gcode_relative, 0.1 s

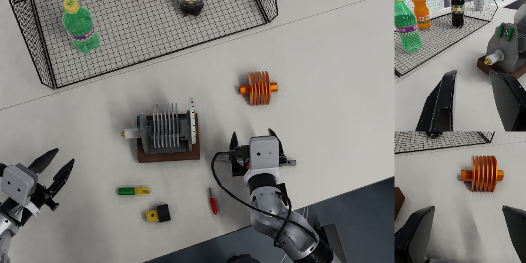R 340 -130 64, 93 -8 -35, -8 -100 1, 64. L 336 221 126, 72 -67 -20, -68 -73 -1, 31. Camera 87 22 917, 31 -5 -95, -17 -99 0

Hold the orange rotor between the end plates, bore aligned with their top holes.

T1 G91 G1 X15.1 Y-6.4 Z-5.0 A0.3 B0.0 C0.2 S64.9
T2 G91 G1 X0.0 Y0.0 Z0.0 A0.0 B0.0 C0.0 S30.6
